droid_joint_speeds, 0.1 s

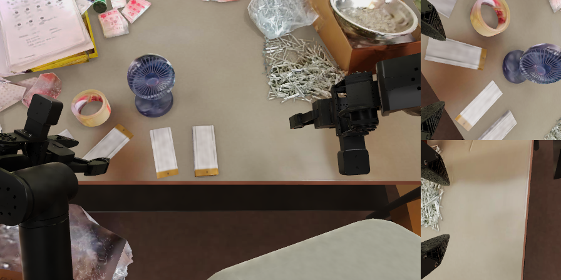R joints -87 -53 94 -99 39 -35 62, 510 -218 121, 34 0 -94, 0 100 0, 77. L joints -15 19 6 -112 -57 67 -97, 483 317 108, 46 -35 -81, -55 -83 5, 92. Camera 135 64 815, 45 -3 -89, -8 -100 0

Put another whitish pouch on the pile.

[0.00, 0.00, 0.00, 0.00, 0.00, 0.00, 0.00, 0.16, -0.70, 0.11, -0.92, 0.86, 0.07, 0.08, -0.04, 0.00]
